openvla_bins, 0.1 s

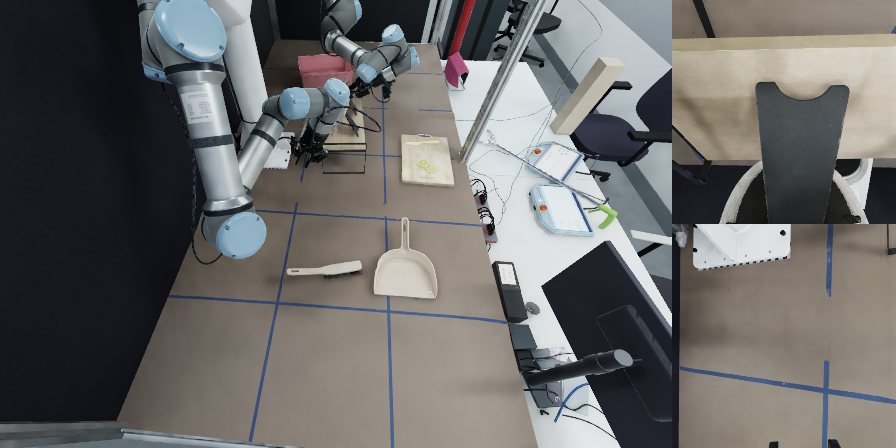R -124 -223 1045, -42 50 76, 91 26 33, 36. L 64 -615 1342, -85 28 45, -3 83 -56, 63. Camera 1014, -1 -56 -83

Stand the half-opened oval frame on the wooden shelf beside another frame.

128 128 128 128 128 128 106 134 119 128 128 128 128 186
